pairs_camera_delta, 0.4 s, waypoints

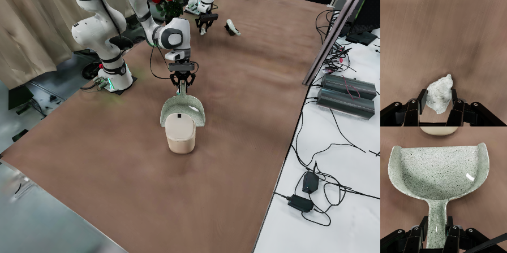R -38 -199 1129, 1 87 49, -100 1 1, 35. L 99 -733 1571, -8 55 83, -95 20 -22, 45. Camera 851, -1 -59 -80

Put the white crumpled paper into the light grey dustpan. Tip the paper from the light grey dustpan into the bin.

R: rotation rx=-0.1 ry=+0.0 rz=+0.0 grip=-35 | L: position x=+3 y=-1 z=+1 rotation rx=+0.2 ry=-0.1 rz=+0.2 grip=-45
